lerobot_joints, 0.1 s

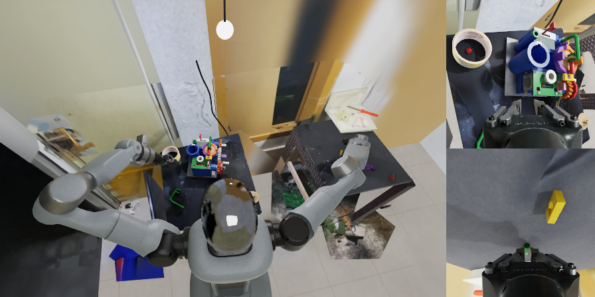R joints -160 -38 53 29 -40 16 15, 608 -810 -1, 59 -30 -74, 42 91 -4, 10. L joints 85 46 -25 -109 -150 41 13, 436 231 195, 22 -50 -84, -10 -87 49, 24. Camera -173 16 1247, 54 -3 -84, -8 -100 -2
{"right_j1.pos": -159.5, "right_j2.pos": -37.6, "right_j3.pos": 53.1, "right_j4.pos": 28.7, "right_j5.pos": -40.0, "right_j6.pos": 16.5, "right_j7.pos": 15.4, "right_grip.pos": 10, "left_j1.pos": 84.9, "left_j2.pos": 46.0, "left_j3.pos": -25.1, "left_j4.pos": -109.3, "left_j5.pos": -149.9, "left_j6.pos": 40.5, "left_j7.pos": 13.0, "left_grip.pos": 24}

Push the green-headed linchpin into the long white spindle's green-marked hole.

{"right_j1.pos": -158.5, "right_j2.pos": -37.3, "right_j3.pos": 52.9, "right_j4.pos": 29.6, "right_j5.pos": -40.4, "right_j6.pos": 16.5, "right_j7.pos": 15.0, "right_grip.pos": 0, "left_j1.pos": 84.9, "left_j2.pos": 46.0, "left_j3.pos": -25.1, "left_j4.pos": -109.3, "left_j5.pos": -149.9, "left_j6.pos": 40.5, "left_j7.pos": 13.0, "left_grip.pos": 25}
